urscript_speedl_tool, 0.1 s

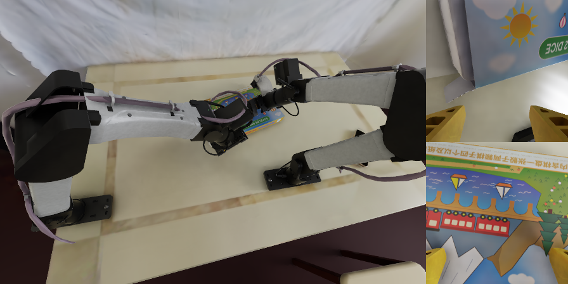R 222 513 435, -28 85 45, 83 -2 56, 94. L 114 514 254, 45 87 22, 78 -50 37, 58. Camera 567, 8 89 44, 100 -8 0

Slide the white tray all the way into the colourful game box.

speedl(in_tool([0.000, 0.000, 0.000, 0.00, 0.00, 0.00]), a=5) # right
rq_move(0) # right
speedl(in_tool([0.098, -0.049, -0.062, -0.10, 0.02, -0.01]), a=5) # left
rq_move(1) # left
